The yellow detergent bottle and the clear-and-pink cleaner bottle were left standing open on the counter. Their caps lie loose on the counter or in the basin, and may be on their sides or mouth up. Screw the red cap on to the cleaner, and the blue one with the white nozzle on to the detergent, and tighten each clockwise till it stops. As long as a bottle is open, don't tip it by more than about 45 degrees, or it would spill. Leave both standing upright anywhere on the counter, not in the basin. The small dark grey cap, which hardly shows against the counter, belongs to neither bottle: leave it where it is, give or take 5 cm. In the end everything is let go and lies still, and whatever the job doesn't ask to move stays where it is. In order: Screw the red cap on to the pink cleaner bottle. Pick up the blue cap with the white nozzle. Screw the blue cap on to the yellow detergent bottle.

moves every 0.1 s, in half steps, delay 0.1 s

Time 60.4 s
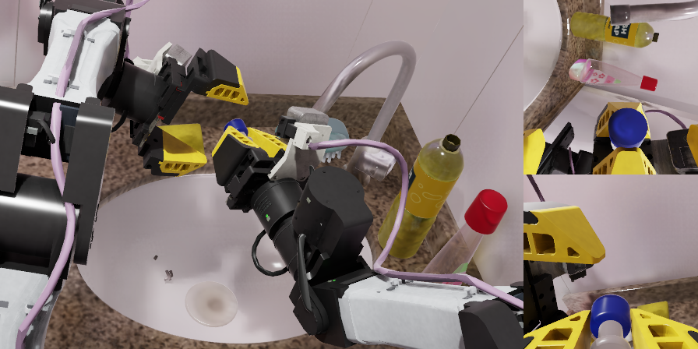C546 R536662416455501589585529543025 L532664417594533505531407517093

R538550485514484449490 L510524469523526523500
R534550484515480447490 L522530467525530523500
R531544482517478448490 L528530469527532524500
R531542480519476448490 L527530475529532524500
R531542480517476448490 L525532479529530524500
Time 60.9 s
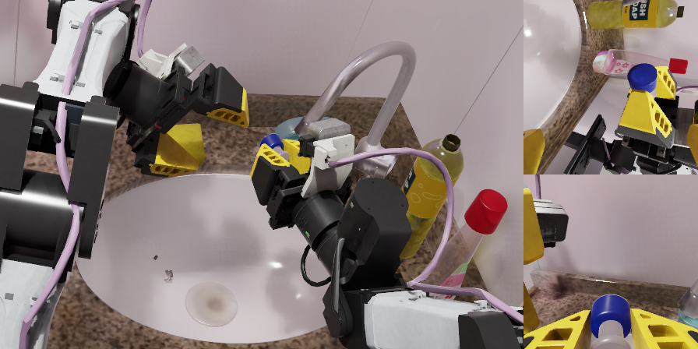C546 R548667417451504587587498549025 L533668413589545497544410496093

R531542480515476447490 L525534479529530526500
R535540490507476446490 L528536483529530526500
R538536501501478446490 L530538486529530526500
R538510521488482450490 L535544494531526526500
R534490535475484455490 L538548503535522527500
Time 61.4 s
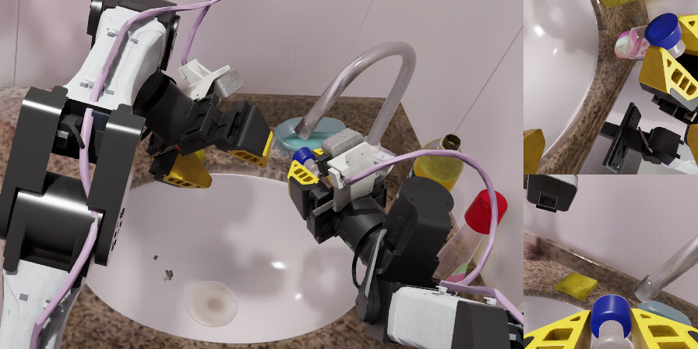C546 R559670419447512584578467553025 L540674409580559489554421472093

R518500520472488468490 L527540507528514520500
R511514507459494475490 L536540517528500518500
R504536497444498477490 L547536530534490516500
R504534497450500482490 L541522529531488512500
R505518491453502476490 L553500543536480503500
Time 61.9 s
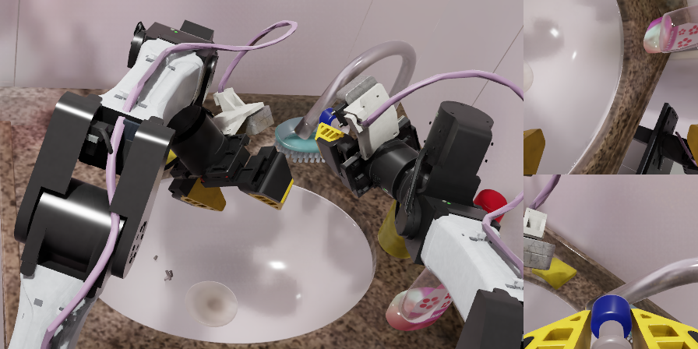C546 R564660427449530581567456559025 L547687408570570490562433460093

R500522482447502471490 L558486556541470495500
R495516475446500463490 L561484556544464487500
R496512469449498457490 L563480558547464482500
R498526455451494454490 L561472558553472476500
R500536452450492451490 L555466559560478473500
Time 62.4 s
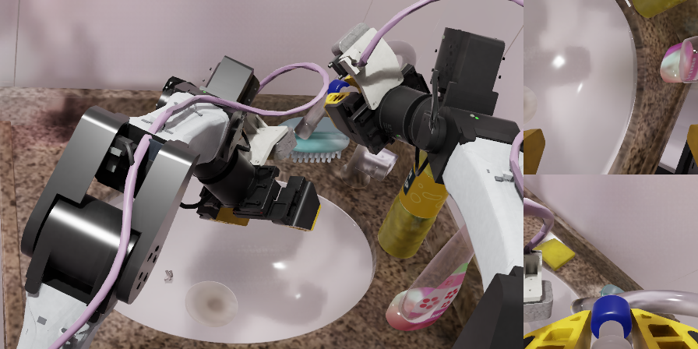C546 R564651430457552574558454567025 L558695410570571510567439458093

R503540448454488450490 L545460558564488474500
R503536448458484448490 L540454553566494476500
R505534444462480449490 L536448549567502478500
R505530444464478449490 L535448543567506480500
R509532447466476449490 L536452537569510482500
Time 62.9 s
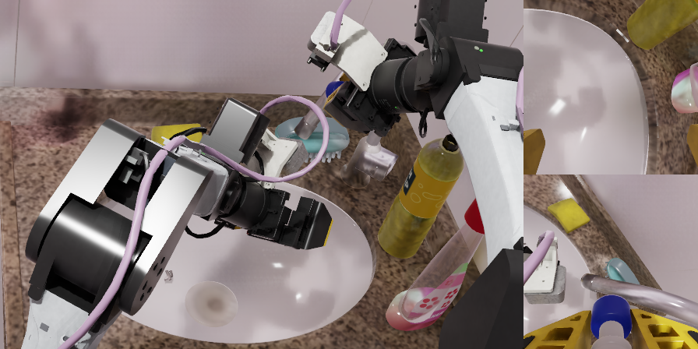C546 R563650426469574560538451579025 L564699414575559529564446445093

R511530447468474450490 L536458533566512486500
R513532445468470450490 L539466529564514486500
R515530445470468452490 L539474527562516488500
R517530446470466452490 L542478521558516487500
R519530446470466454490 L544474518556518485500
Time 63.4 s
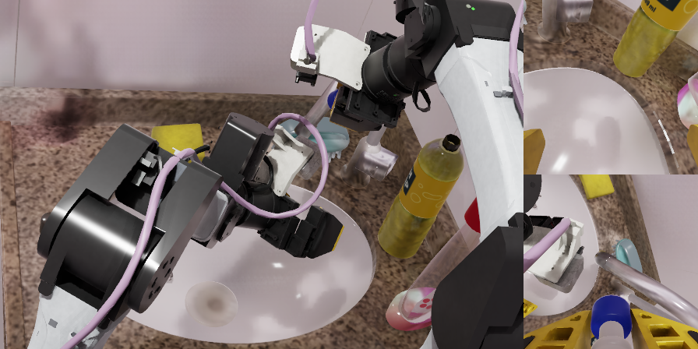C546 R563650423483586549509452587025 L570698418581544539556463426093

R521532444472464454490 L551466514557522481500
R523532444471462456490 L555464511557524479500
R527534443471462458490 L557460509555524479500
R527530447471462462490 L559450511553524476500
R522528452474470468490 L551440510547520478500
